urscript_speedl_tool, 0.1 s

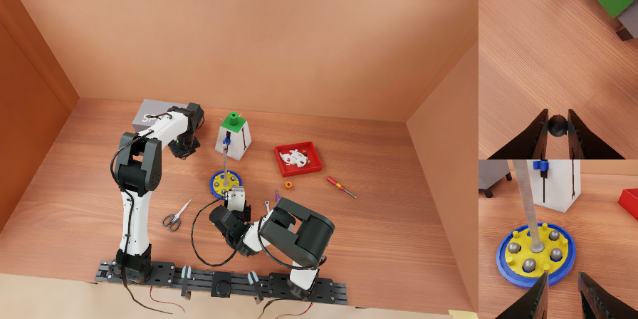R 8 852 403, 1 41 91, 100 -1 0, 27. L -199 848 577, -22 97 9, 80 13 59, 17. Camera 920, 2 83 55, 100 -2 0

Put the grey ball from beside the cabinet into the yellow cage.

speedl(in_tool([0.000, 0.000, 0.000, 0.00, 0.00, 0.00]), a=5) # right
rq_move(181) # right
speedl(in_tool([-0.048, 0.063, -0.007, -0.77, -0.15, 1.16]), a=5) # left
rq_move(252) # left
